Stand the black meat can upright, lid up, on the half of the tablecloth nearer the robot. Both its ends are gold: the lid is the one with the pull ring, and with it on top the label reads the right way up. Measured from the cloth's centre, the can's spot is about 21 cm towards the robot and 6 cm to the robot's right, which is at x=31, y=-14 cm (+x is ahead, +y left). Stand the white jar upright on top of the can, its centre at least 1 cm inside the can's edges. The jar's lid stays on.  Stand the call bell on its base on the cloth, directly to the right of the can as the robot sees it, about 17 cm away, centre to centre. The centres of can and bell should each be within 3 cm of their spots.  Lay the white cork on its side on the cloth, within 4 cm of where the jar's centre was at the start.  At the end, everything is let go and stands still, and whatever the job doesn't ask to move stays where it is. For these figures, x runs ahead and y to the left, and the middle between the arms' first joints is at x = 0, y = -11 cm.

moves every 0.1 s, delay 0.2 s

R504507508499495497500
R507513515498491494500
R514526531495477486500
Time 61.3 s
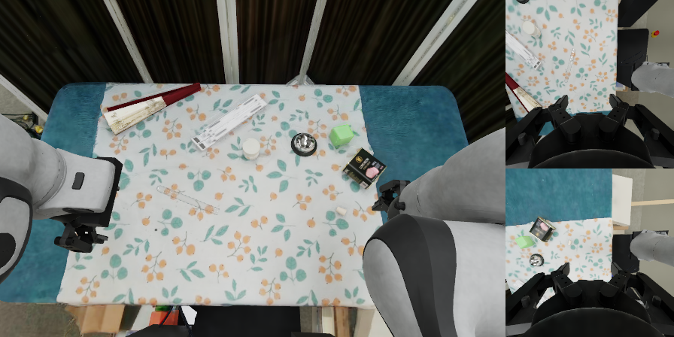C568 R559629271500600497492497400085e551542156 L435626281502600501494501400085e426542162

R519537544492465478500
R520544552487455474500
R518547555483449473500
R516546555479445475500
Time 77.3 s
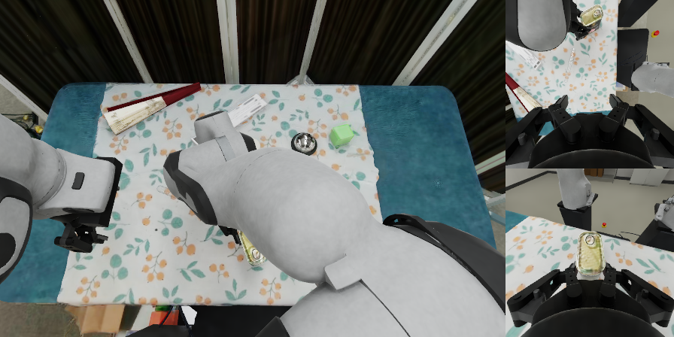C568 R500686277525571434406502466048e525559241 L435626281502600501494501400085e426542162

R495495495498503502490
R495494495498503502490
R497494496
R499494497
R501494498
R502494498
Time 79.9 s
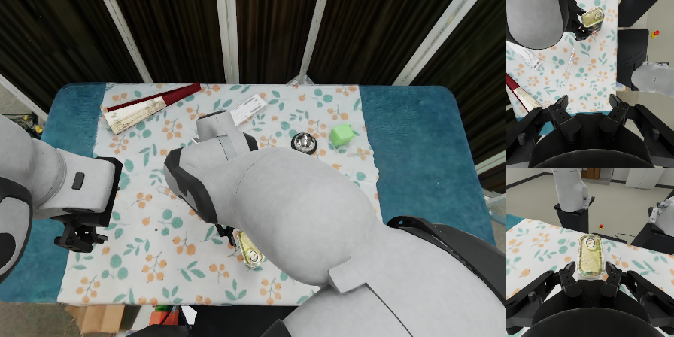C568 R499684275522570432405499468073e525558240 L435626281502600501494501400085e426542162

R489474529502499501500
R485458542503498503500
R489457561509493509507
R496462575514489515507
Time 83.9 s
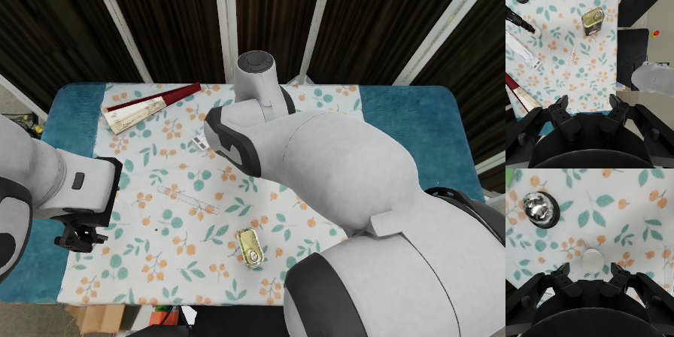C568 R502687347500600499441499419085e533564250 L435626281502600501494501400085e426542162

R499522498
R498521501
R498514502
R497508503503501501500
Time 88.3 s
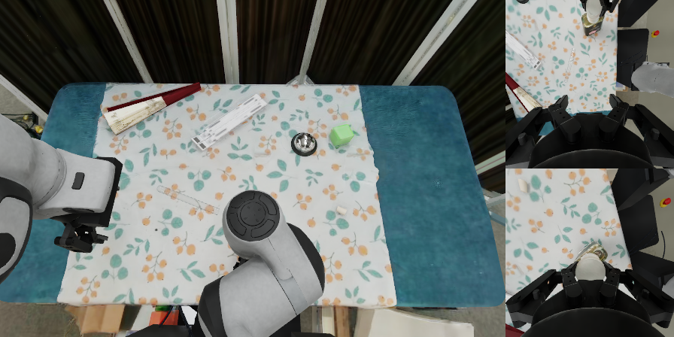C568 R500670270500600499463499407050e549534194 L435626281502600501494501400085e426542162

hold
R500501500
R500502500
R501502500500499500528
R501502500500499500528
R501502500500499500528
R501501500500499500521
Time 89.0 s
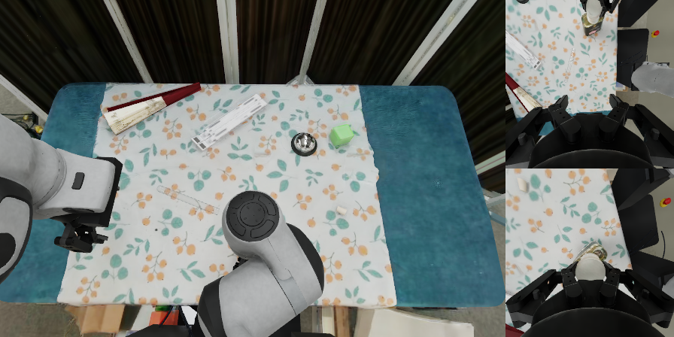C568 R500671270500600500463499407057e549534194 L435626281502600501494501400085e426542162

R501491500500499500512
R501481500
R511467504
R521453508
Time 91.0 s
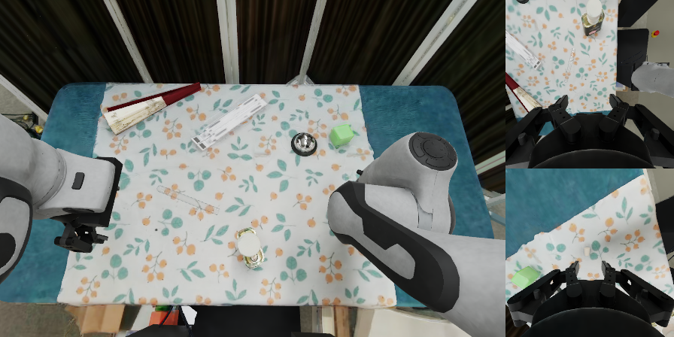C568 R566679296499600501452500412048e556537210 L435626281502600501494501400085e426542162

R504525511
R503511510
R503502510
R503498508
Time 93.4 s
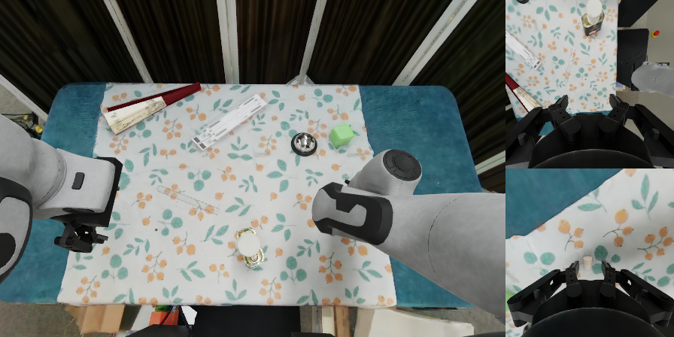C568 R567697297499600498449497414048e554544229 L435626281502600501494501400085e426542162

R502501505503500499460
R502501504502500499464
R502501503502500499475
R501501501501500499482
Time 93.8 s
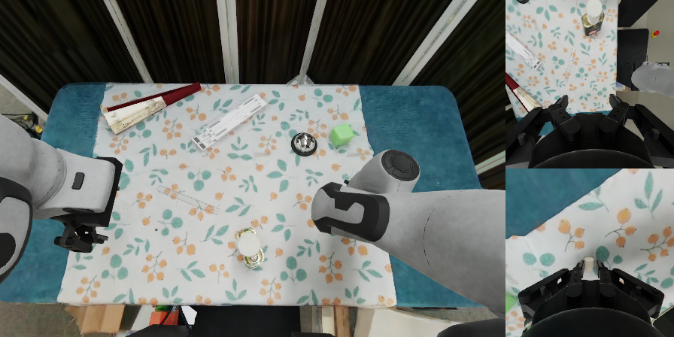C568 R567697298499600498449498414018e554545231 L435626281502600501494501400085e426542162

R500491501501500499482
R499481500501499499482
R484468510500496500490
R469457519500493500490
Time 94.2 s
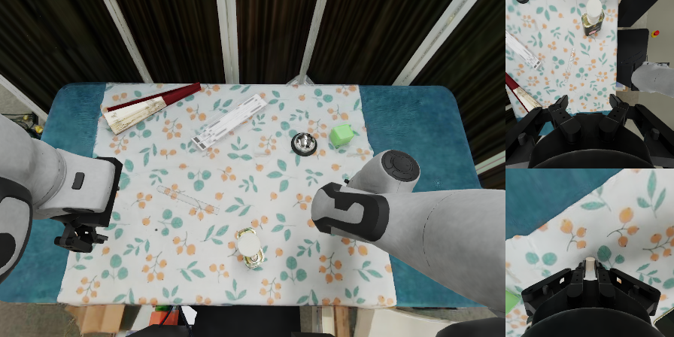C568 R567697299499600500449499414018e553544230 L435626281502600501494501400085e426542162

R448460531499490500490
R434467539499488499490
R425480543498486499490
R424491545497485498490
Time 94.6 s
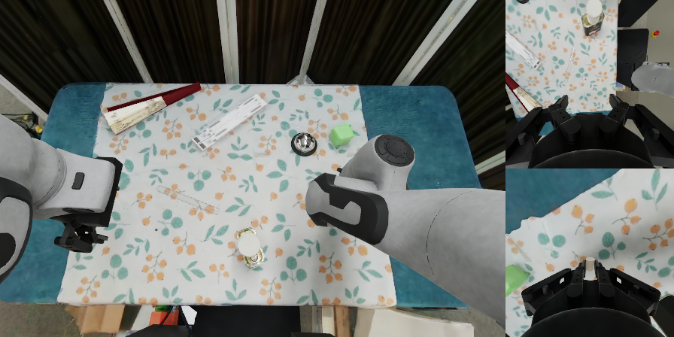C568 R556688308499600502459501409018e551543228 L435626281502600501494501400085e426542162

R427499547496484497490
R430504550496484497490
R431506553497484497490
R431505555497484496490
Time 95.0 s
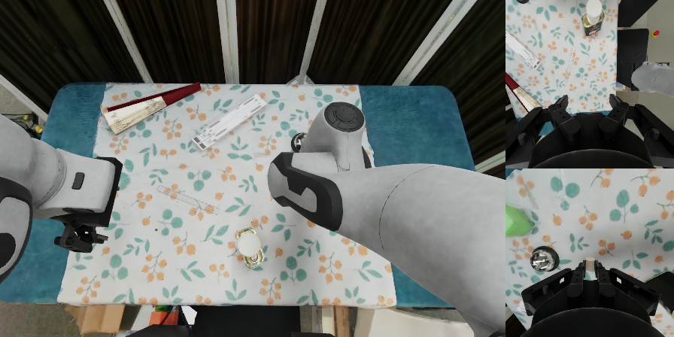C568 R532684322497600502476501403018e545547233 L435626281502600501494501400085e426542162

R433509554497485496490
R434512554498486496490
R449521544498489496490
R463529535498491496490
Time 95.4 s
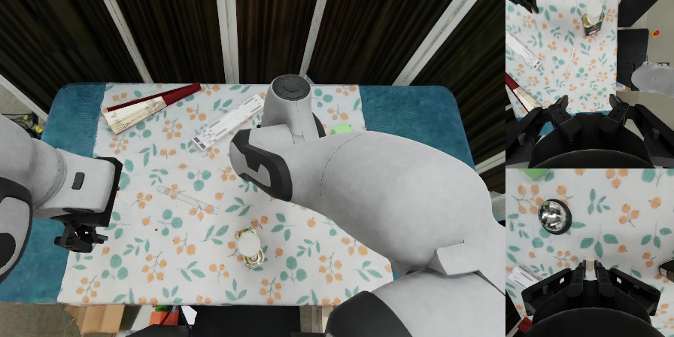C568 R510686337497600502491501400018e538556243 L435626281502600501494501400085e426542162

R483528522498494496490
R495524514498496496490
R502516508498498496490
R503509505499498496490
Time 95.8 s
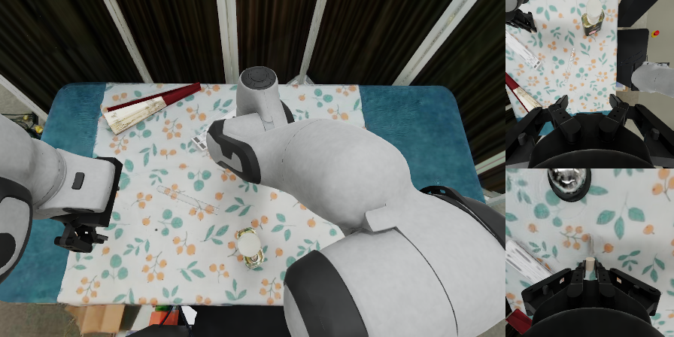C568 R500695345496600501497500400018e533565251 L435626281502600501494501400085e426542162

R504502504499498496490
R504498504500498496490
R504497503500498496490
R504497503500499496490
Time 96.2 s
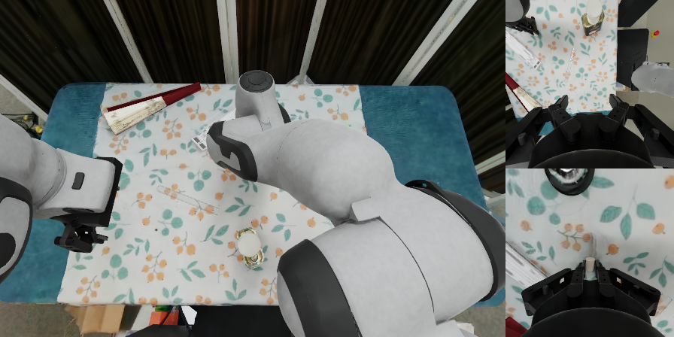C568 R500698346497600500498500400018e532568253 L435626281502600501494501400085e426542162

R504497502500499496490
R504497502499499496490
R504498501499499497490
R503498501
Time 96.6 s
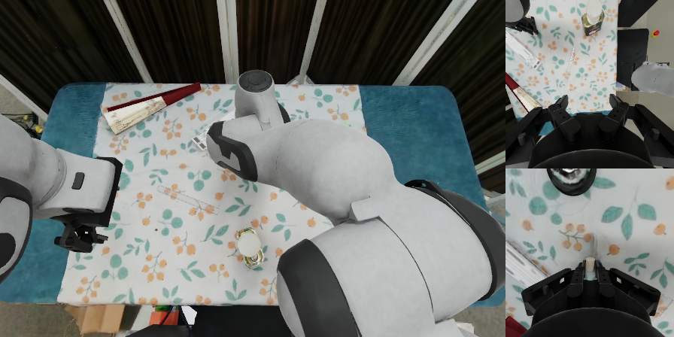C568 R500698346498600500499500400018e532569253 L435626281502600501494501400085e426542162

R502498500
hold
hold
hold
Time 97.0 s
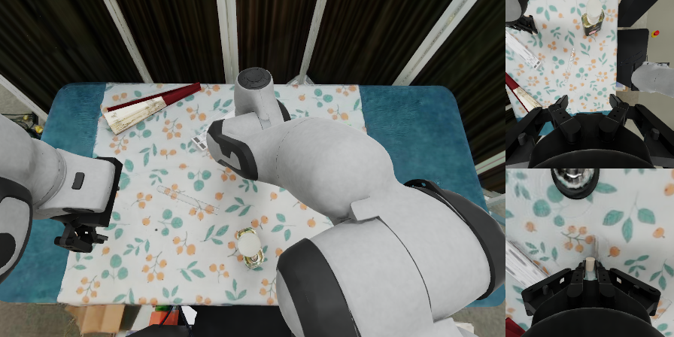C568 R501697347500600499500499400018e532569253 L435626281502600501494501400085e426542162

hold
hold
hold
hold
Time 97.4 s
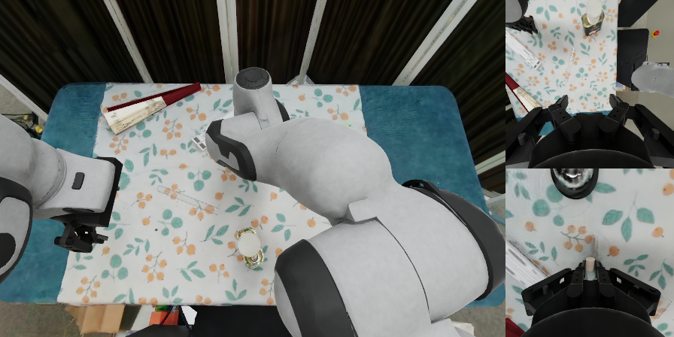C568 R501697346500600499500499400018e532569253 L435626281502600501494501400085e426542162

hold
hold
R500500500500500500522
R500500500500500500522
R500500500500500500522
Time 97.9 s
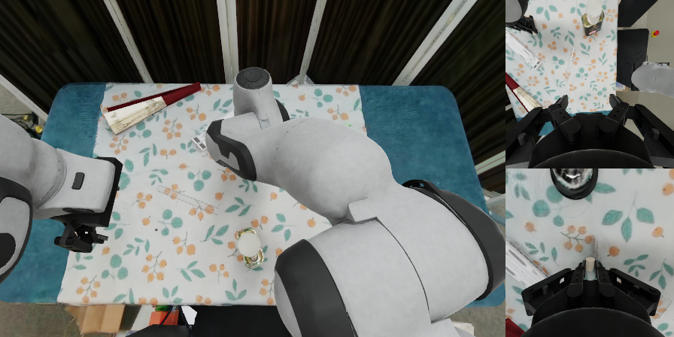C568 R501697346500600499499499400018e532569253 L435626281502600501494501400085e426542162

R500500500500500500514
R500490500500500500505
R500479500
R511460501500502500500
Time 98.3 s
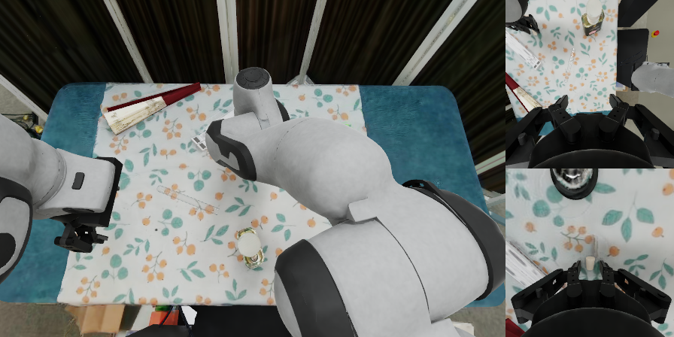C568 R501697346500600499499499400040e532568253 L435626281502600501494501400085e426542162

R521444503500505500500
R548446507500509500540
R569456509500513501540
R586476509500516501540
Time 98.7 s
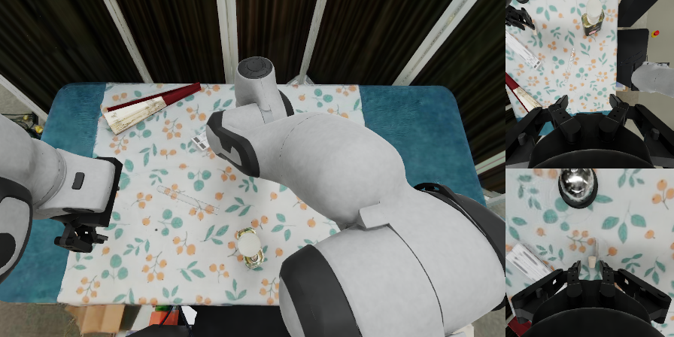C568 R506686349501600500496500400043e535565251 L435626281502600501494501400085e426542162

R593492507499517502533
R584506504499515503524
R571514502499513504515
R542521500500507504506
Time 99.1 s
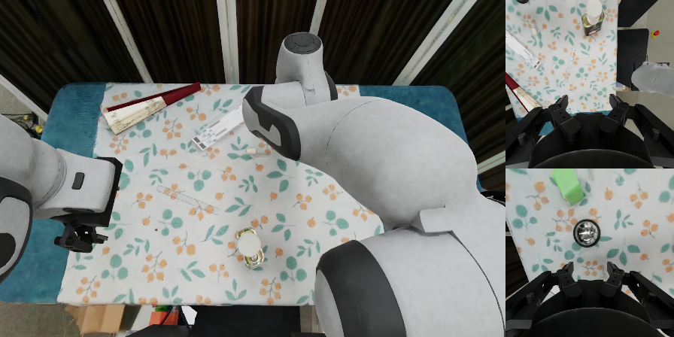C568 R530680354503600500481501402075e541561250 L435626281502600501494501400085e426542162

R517527499500503504500
R499523500501500504500
R492516500502498504500
R492508502502498504500
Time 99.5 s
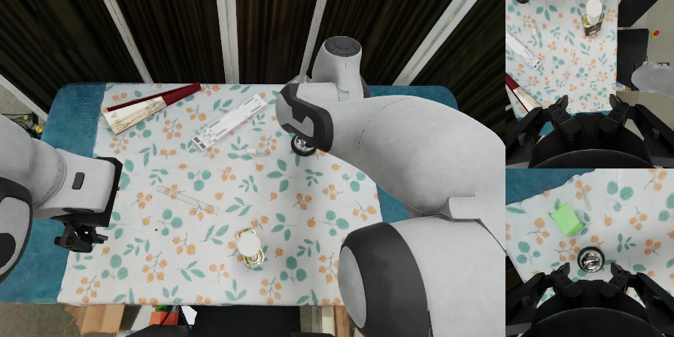C568 R547686353503600497470498404085e547563252 L435626281502600501494501400085e426542162

R493503503503498504500
R493501503503498504500
R493501503503498504500
R495501501502498503500
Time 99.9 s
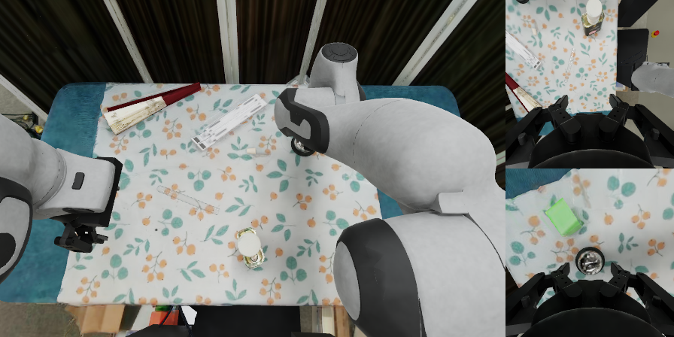C568 R546687353503600498471499404085e546564253 L435626281502600501494501400085e426542162

R497502499
R500502498
R501501497
R501500498
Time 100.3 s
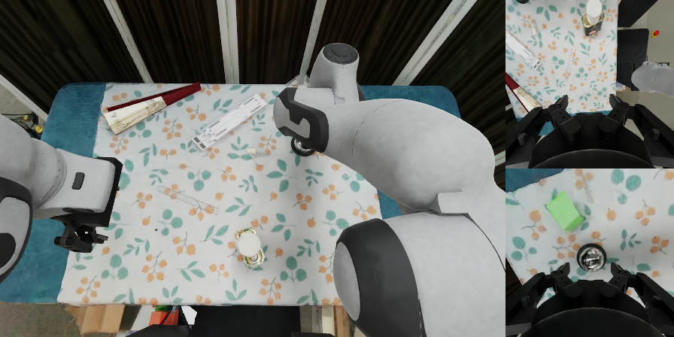C568 R544688354500600500472500404085e546564253 L435626281502600501494501400085e426542162

R501499499
R501498499
R501498500
R500497500
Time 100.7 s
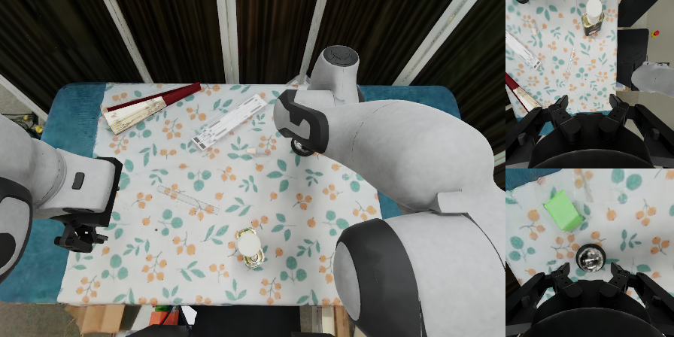C568 R545688354500600500472500404085e546564253 L435626281502600501494501400085e426542162

R500497499
R499497499
R500498499
hold
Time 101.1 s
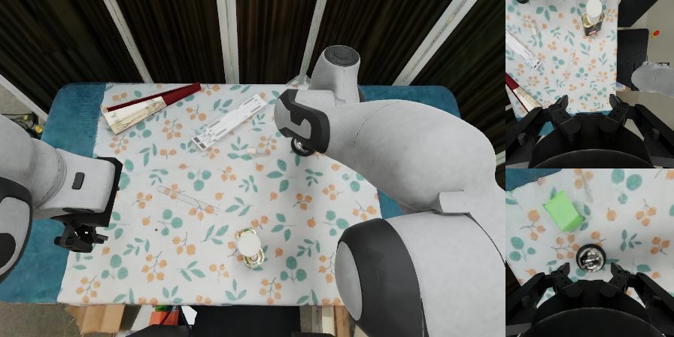C568 R545688354500600500472500404085e547564253 L435626281502600501494501400085e426542162

hold
hold
hold
hold
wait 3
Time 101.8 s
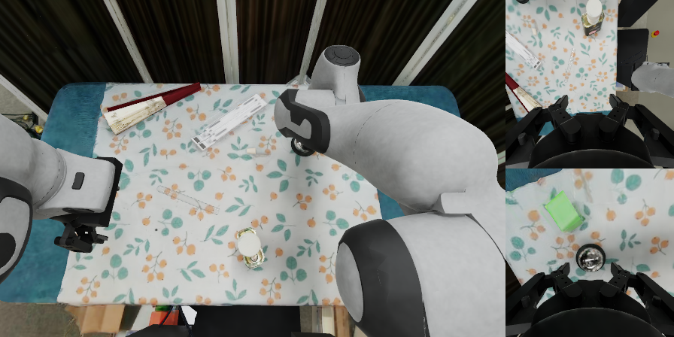C568 R545688353500600500472500404085e547564253 L435626281502600501494501400085e426542162

R500506500
R500512500
R500519500
R500524502
R500527504
R500528506
R499522507
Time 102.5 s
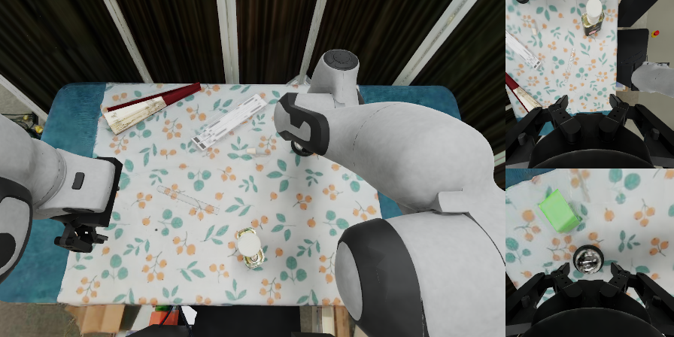C568 R545692352500600499472499404085e546564253 L435626281502600501494501400085e426542162

R499515507
R499510508501500500460
R499507509501500500460
R499506509501500500460
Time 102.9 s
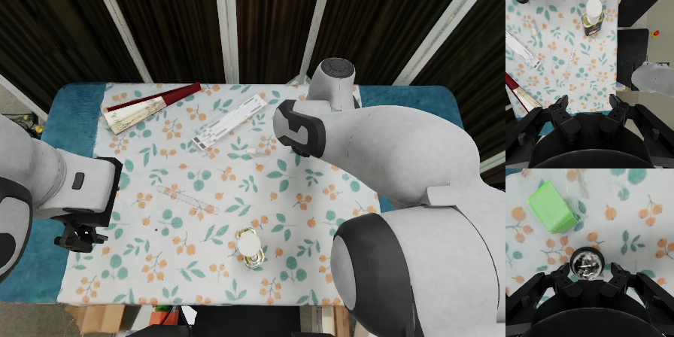C568 R545696351500600498472499404082e546566255 L435626281502600501494501400085e426542162

R499506509501500500460
R499507507500500500460
R499507506500500500460
R499497505500500500460
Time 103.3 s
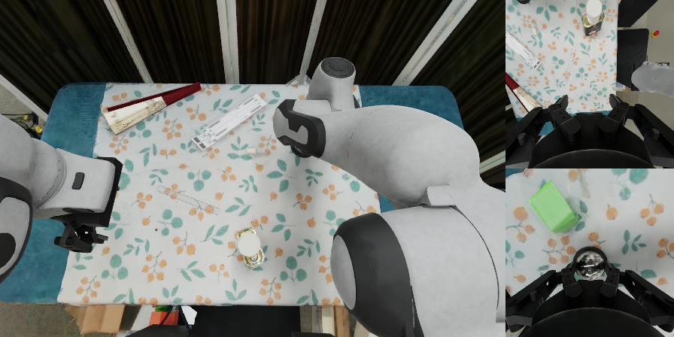C568 R545695352500600499472499404059e546566255 L435626281502600501494501400085e426542162

R499486503500500500460
R500474482
R500462462
R501462433499498500490
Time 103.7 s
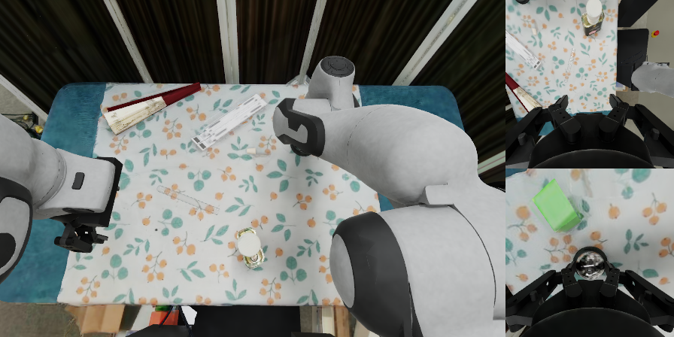C568 R545695353500600500472500404059e546565253 L435626281502600501494501400085e426542162

R501465409
R501473393500497500490
R501480385500496499490
R502484382501496499490
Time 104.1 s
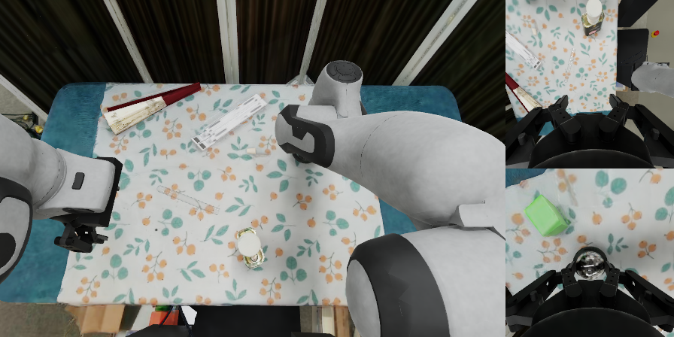C568 R544688338499600499473499404059e547556244 L435626281502600501494501400085e426542162

R502486383501495499490
R502486385501496499490
R502486386502496499490
R501489390502497500490
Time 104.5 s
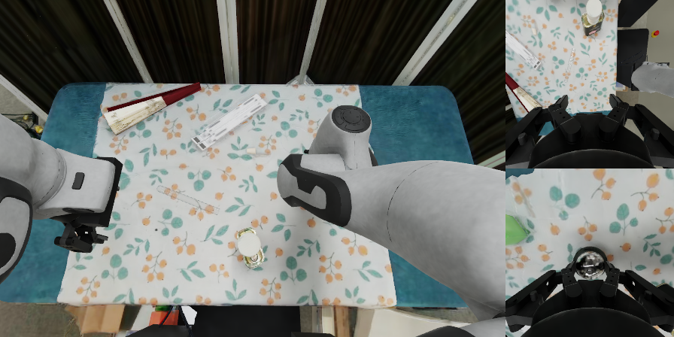C568 R544688309500600498477498403059e549544228 L435626281502600501494501400085e426542162

R500493393
R499502412
R499511430503500500490
R498513455
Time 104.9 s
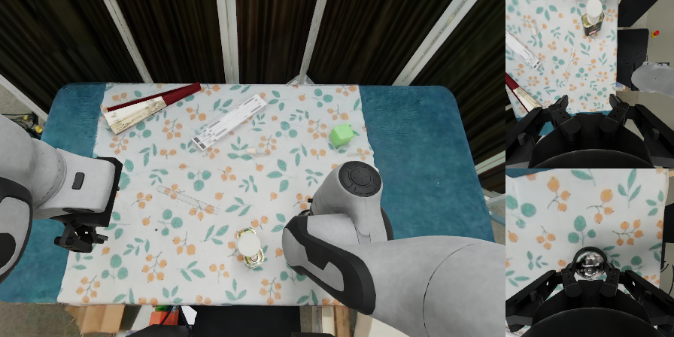C568 R544689281500600497481497402059e551538214 L435626281502600501494501400085e426542162

R497513473
R497511486
R496511492
R496509494
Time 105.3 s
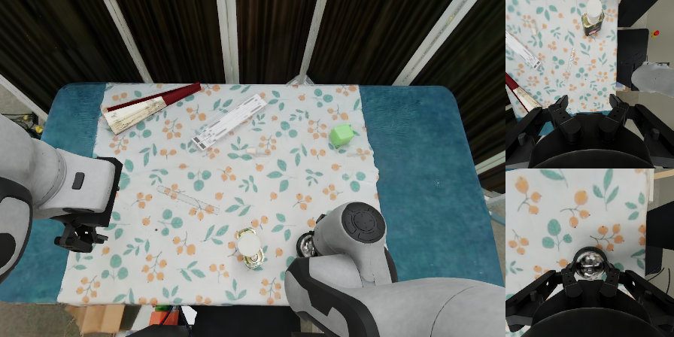C568 R544693271500600499482499402059e551537210 L435626281502600501494501400085e426542162

R496506493
R495503494
R495500495
R495500495
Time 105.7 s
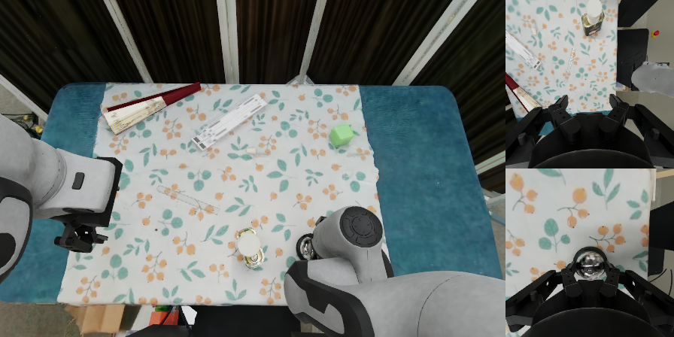C568 R544695271500600500482500402059e551537213 L435626281502600501494501400085e426542162

R495500495
R496500495
R497500495
R500500495
R501500495
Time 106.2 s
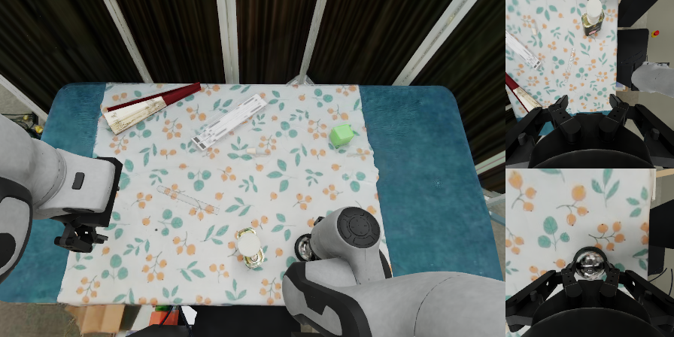C568 R543695271500600500481500402059e551537213 L435626281502600501494501400085e426542162

R502500496
R502500496
R501500496
R501500496
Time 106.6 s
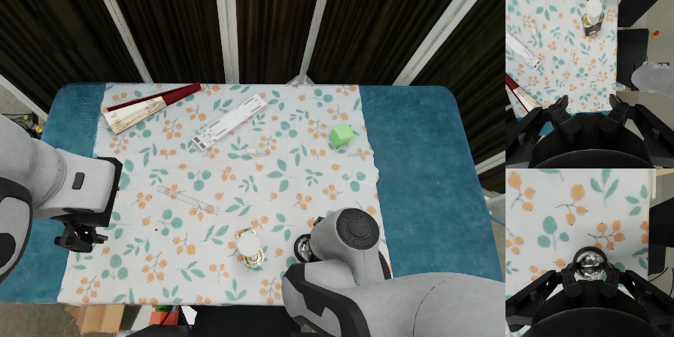C568 R543695271500600500481500402059e550537213 L435626281502600501494501400085e426542162

R501500496
R501500497
R501500498
hold
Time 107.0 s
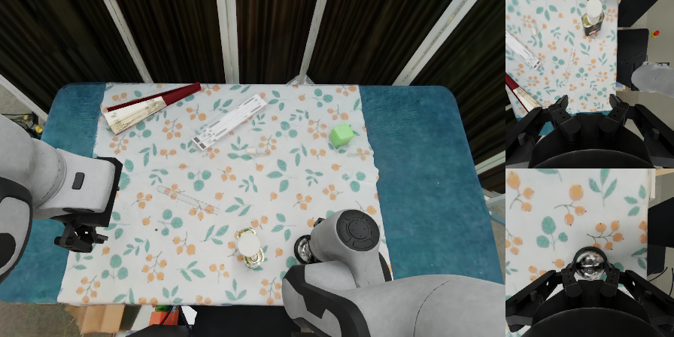C568 R543695270500600500481500402059e551537212 L435626281502600501494501400085e426542162

hold
hold
R500499499499500500523
R499497499499500500523
R499497499499500500523
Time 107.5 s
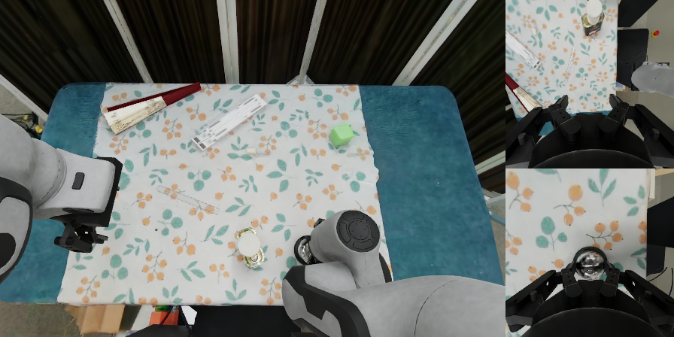C568 R543695270500600500481500402059e551537212 L435626281502600501494501400085e426542162

R499497501500500500517
R498487504500500500508
R498478506
R498460507
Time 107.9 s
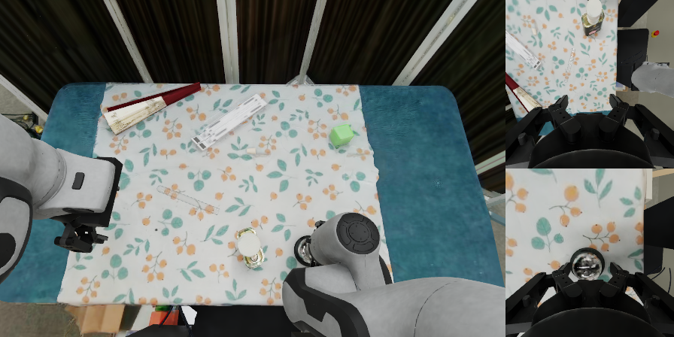C568 R543696268500600499480499402082e551537210 L435626281502600501494501400085e426542162

R499446507
R500436508
R501431508503499500500
R503440507503499499500
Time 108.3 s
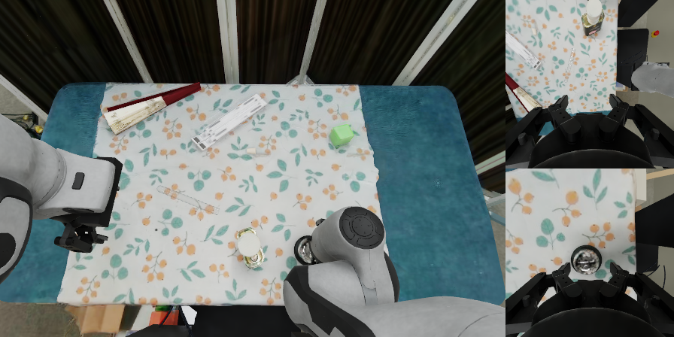C568 R542686268499600497480497402082e554535199 L435626281502600501494501400085e426542162

R505451506503499499500
R506469505503500498500
R507482505502500498500
R508491505501500497500
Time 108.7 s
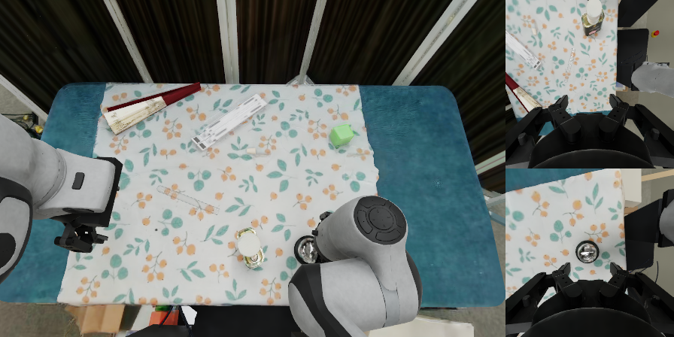C568 R540672268497600499481498402082e558535181 L435626281502600501494501400085e426542162

R508495504500500497500
R508496504500500497500
R508496505501500497500
R507496506
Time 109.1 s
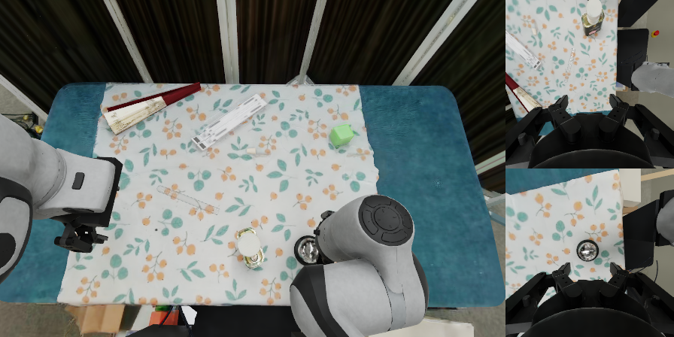C568 R541670268498600499480498402082e558535178 L435626281502600501494501400085e426542162

R505496505
R502496504
R500497503
R499498501
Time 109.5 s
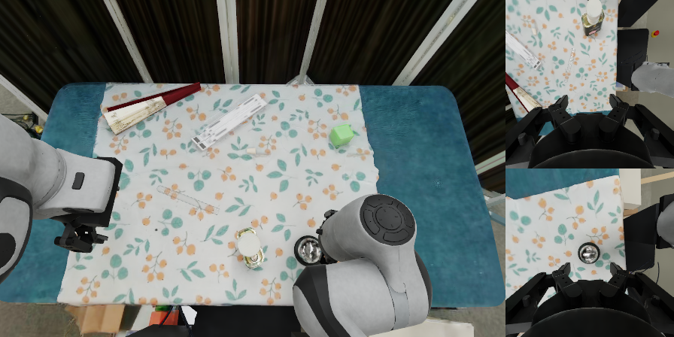C568 R543670269499600500480499402082e558535178 L435626281502600501494501400085e426542162

hold
hold
hold
hold
